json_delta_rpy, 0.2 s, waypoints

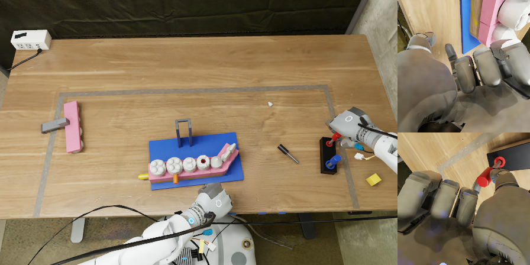R 503 -469 97, 12 -31 -94, -98 -18 -7, 17, tips -60 -151 225, -58 -177 226, -31 -146 129, -10 -149 126, 9 -156 117. L 321 -63 45, 39 10 -92, 64 -74 19, 20, tips -49 149 217, -48 179 218, -20 149 122, 1 151 118, 20 157 110. Camera 107 0 1036, 42 -2 -91, -6 -100 0

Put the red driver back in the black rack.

{"right": {"position": {"x": 0.1, "y": 0.0, "z": -2.1}, "rotation": {"roll": -0.1, "pitch": 0.0, "yaw": 0.3}, "grip": 0.00, "thumb": {"thumb_x": 0.0, "thumb_y": 0.1, "thumb_z": 0.1}, "index": {"index_x": 0.0, "index_y": 0.1, "index_z": 0.0}, "ring": {"ring_x": -0.1, "ring_y": -0.1, "ring_z": -0.2}}, "left": {"position": {"x": 0.1, "y": 0.2, "z": 0.3}, "rotation": {"roll": 0.0, "pitch": 0.0, "yaw": -0.1}, "grip": 0.24, "thumb": {"thumb_x": 0.2, "thumb_y": 0.6, "thumb_z": -0.2}, "index": {"index_x": 0.1, "index_y": -0.2, "index_z": -0.1}}}
